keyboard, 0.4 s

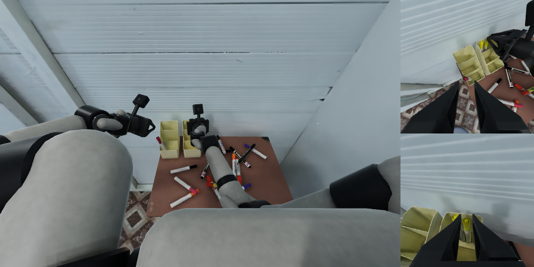R -35 506 584, -27 30 91, 96 8 26, 23. L -208 429 457, 30 71 64, 90 0 -43, 29. Base. Camera 654, 0 72 70, 100 0 0

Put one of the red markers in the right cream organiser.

R> d2 r14 s7
